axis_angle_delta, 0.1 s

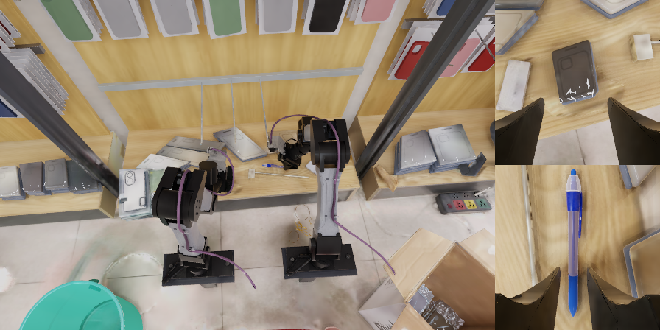R 407 -135 182, 5 58 -81, 99 -16 -5, 27. L 322 127 268, 78 -19 -59, -24 -97 0, 65. Camera -180 24 1282, 48 0 -88, -5 -100 -2

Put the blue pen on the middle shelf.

right position: 0.7 0.3 0.4; rotation: -0.01 -0.90 0.43 1.2; gripper: 2.8
left position: 0.0 0.0 0.0; rotation: -0.62 -0.27 0.73 0.1; gripper: 6.6
